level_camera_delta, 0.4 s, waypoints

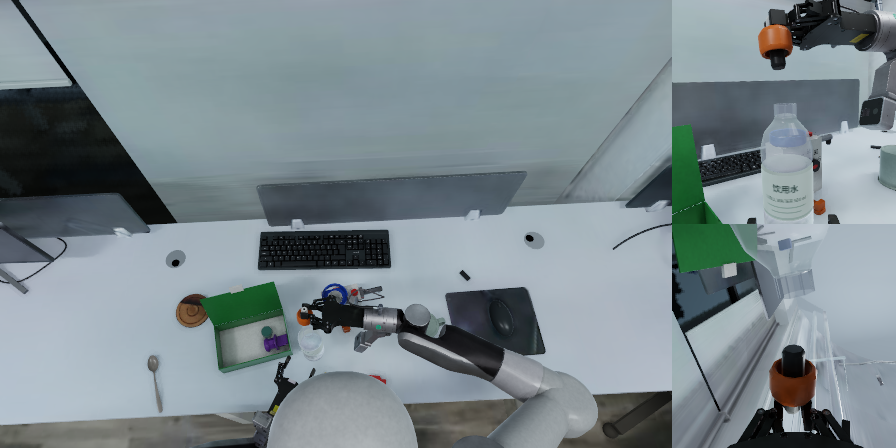R -90 939 301, -99 1 11, -11 -23 -97, 16. L -124 1145 213, 43 0 90, 90 0 -43, 68. Camera 1252, -2 87 50, 100 2 0

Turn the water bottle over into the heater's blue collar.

R505511486514502499484 L500500500500500500501
